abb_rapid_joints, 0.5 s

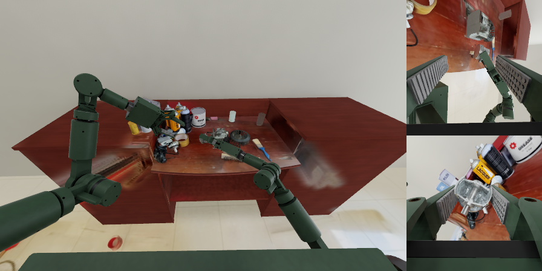R joints 122 -105 62 85 26 -37 -149, 666 -9 165, 69 72 -10, 41 -50 -77, 49. L joints -146 -103 102 -90 -39 107 -55, 633 117 244, 28 -68 -68, 7 -69 72, 73. Torso joints 147. Base. Camera 104 2 616, 79 0 -61, -1 -100 -1
T_ROB_R: MoveAbsJ [121.6,-104.8,61.8,84.8,25.5,-36.8,-148.9], vmax, fine, tool0;
T_ROB_R: g_MoveTo 49.3;
T_ROB_L: MoveAbsJ [-146.2,-102.7,101.9,-90.4,-39.1,107.1,-54.7], vmax, fine, tool0;
T_ROB_L: g_MoveTo 73.3;
Set_torso [147.1];
Set_base [0.0,0.0,0.0];

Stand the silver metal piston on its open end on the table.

T_ROB_R: MoveAbsJ [125.8,-88.8,32.9,72.6,62.1,18.9,-146.1], vmax, fine, tool0;
T_ROB_R: g_MoveTo 6.4;
T_ROB_L: MoveAbsJ [-142.4,-110.8,96.7,-86.9,-33.1,99.3,-73.6], vmax, fine, tool0;
T_ROB_L: g_MoveTo 75.6;
Set_base [0.0,0.1,-0.1];
